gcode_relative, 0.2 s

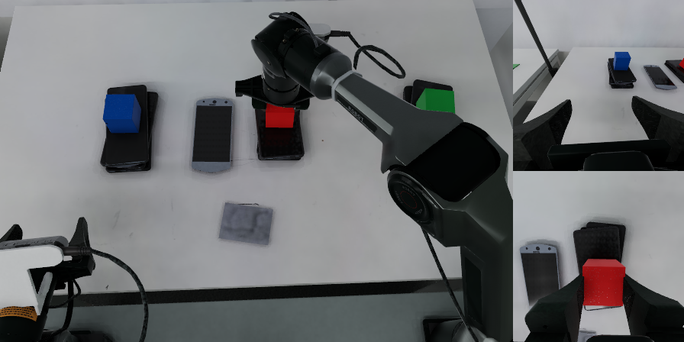R 398 -44 69, 20 -4 -98, -5 -100 3, 47. L 166 302 108, 91 6 -41, 8 -100 3, 94. Camera -13 11 728, 40 -2 -92, -2 -100 1

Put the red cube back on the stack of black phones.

T1 G91 G1 X-0.1 Y-0.3 Z-6.3 A0.0 B0.0 C0.0 S42.2
